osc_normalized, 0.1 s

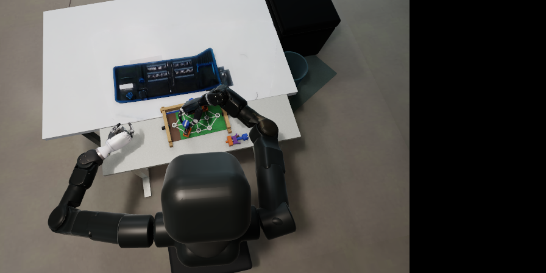R 426 56 133, -70 35 -62, 44 90 1, 31, tips -33 85 168, -36 139 179, -33 94 115, -52 95 113, -70 99 108. L 439 329 150, 97 -5 -25, -5 -100 0, 35, tips 3 88 165, 5 145 178, 14 99 112, 32 102 111, 50 107 111. Camera 25 -5 1151, 31 -2 -95, -8 -100 -1

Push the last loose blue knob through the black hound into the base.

[0.000, 0.004, -0.027, 0.006, -0.005, 0.000, 0.99, 0.000, 0.000, 0.000, 0.000, 0.000, 0.000, 0.000, 0.000, 0.000, 0.000, 0.000, 0.000, 0.000, 0.000, 0.000, 0.000, 0.000, 0.000, 0.000, 0.000, 0.000, 0.04, 0.000, 0.000, 0.000, 0.000, 0.000, 0.000, 0.000, 0.000, 0.000, 0.000, 0.000, 0.000, 0.000, 0.000, 0.000]
